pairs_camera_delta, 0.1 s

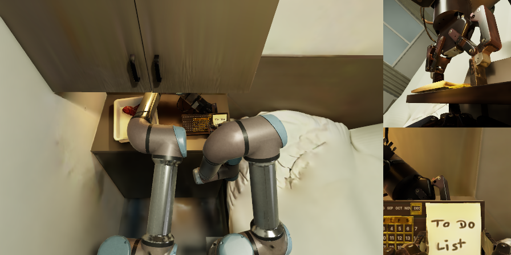R 155 -25 1247, -9 -50 86, 100 -6 7, 79. L 151 -42 1274, 76 65 4, -62 71 34, 1. Camera 1088, 2 -57 -82

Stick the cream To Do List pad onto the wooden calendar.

R: position x=-1 y=-1 z=+3 rotation rx=-0.1 ry=+0.0 rz=+0.0 grip=-41 | L: rotation rx=-0.1 ry=+0.0 rz=+0.1 grip=-1
